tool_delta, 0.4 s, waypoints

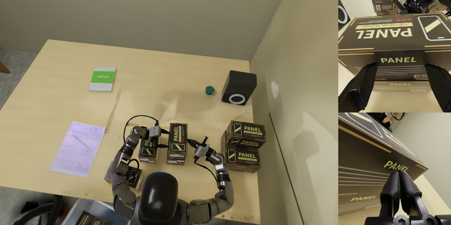R 125 974 437, -83 3 55, 42 -62 67, 0. L 15 974 441, 92 38 -4, -7 6 -100, 67. Camera 1121, 2 85 53, 100 -2 0

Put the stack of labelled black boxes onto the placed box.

R509511489505497499500 L509498475500499498499
